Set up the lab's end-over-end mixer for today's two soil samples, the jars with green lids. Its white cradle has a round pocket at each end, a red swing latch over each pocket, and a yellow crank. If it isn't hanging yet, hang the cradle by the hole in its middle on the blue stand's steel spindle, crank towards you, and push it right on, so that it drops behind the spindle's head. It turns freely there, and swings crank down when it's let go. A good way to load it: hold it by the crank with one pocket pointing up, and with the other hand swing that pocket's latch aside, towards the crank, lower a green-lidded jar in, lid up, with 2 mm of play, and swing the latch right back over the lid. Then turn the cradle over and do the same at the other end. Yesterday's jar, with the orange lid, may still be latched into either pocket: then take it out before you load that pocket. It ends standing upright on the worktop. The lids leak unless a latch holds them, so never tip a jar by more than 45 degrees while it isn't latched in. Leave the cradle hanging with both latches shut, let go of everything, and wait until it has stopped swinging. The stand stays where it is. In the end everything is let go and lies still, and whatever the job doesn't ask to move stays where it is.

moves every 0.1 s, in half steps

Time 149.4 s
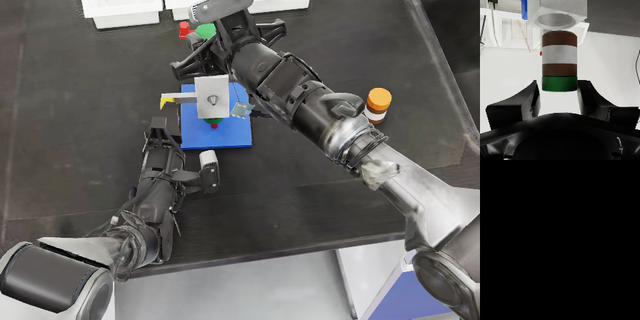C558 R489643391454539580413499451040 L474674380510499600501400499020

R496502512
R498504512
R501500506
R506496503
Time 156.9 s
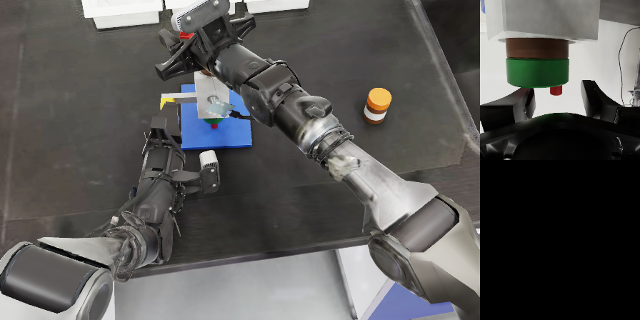C558 R477650402441523577421501439049 L474674380510499600501400499020

R494478515507500509495
R494482515505500509495
R496480512505500507495
R501476506505502507495
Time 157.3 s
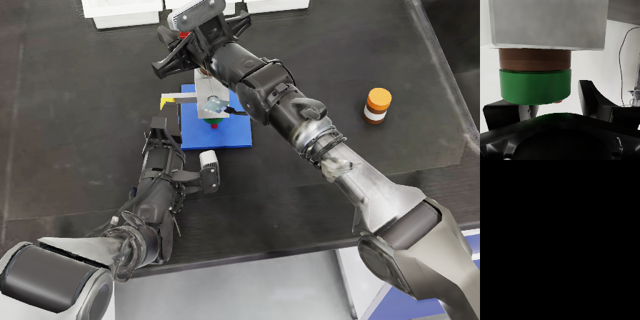C558 R476651404440522577421502438042 L474674380510499600501400499020

R504474503503502506495
R502474502503500508495
R502474500503500508500
R502474500505500509500
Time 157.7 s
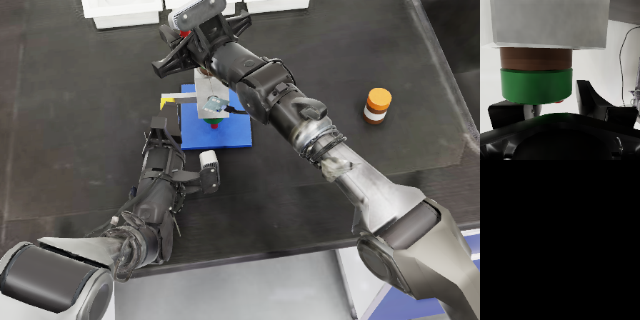C558 R476651405441523577421502439037 L474674380510499600501400499020

R502476502505500507500
R502478500503500506500
R502480500
R502480500
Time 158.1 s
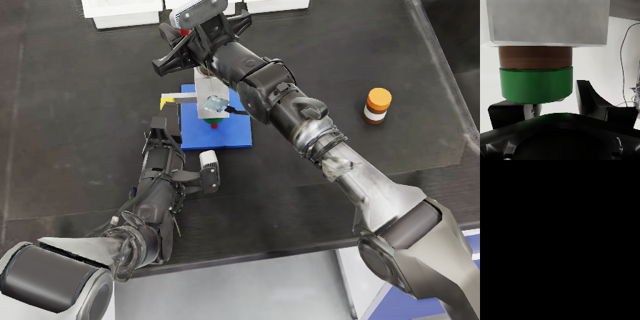C558 R476650405440521577421500439037 L474674380510499600501400499020

R502484500
R500488500
R500494500
hold
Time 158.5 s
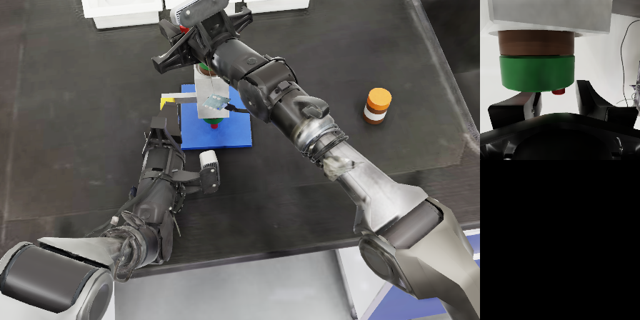C558 R476648405440520578421500439037 L474674380510499600501400499020

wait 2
R500498500500500500495
R500500500500500500495
R500502500500500500495
R500504500500500498495
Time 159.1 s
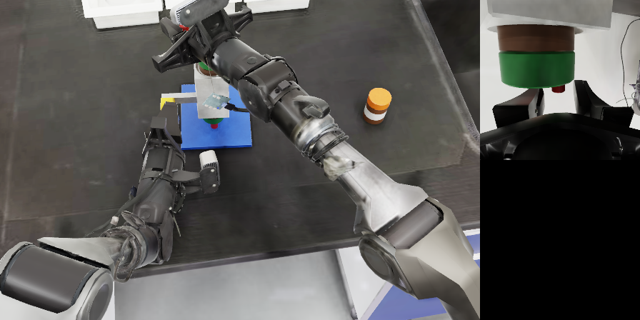C558 R476648405440519578421500439031 L474674380510499600501400499020

R500504500500500498495
R500502500500500500495
R500502500500500500495
R500502500500500500495
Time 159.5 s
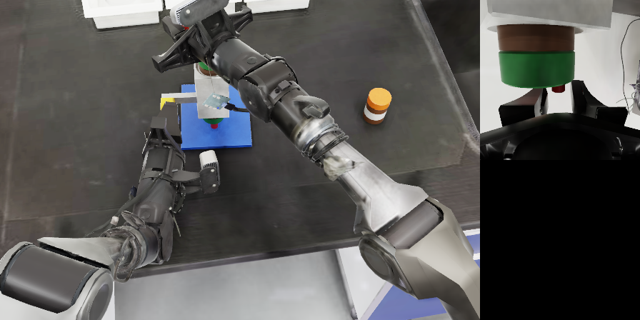C558 R476648405440519578421500439024 L474674380510499600501400499020

R500502500500500500495
R500502500500500500495
R500502500500500500495
R500500500500500500495
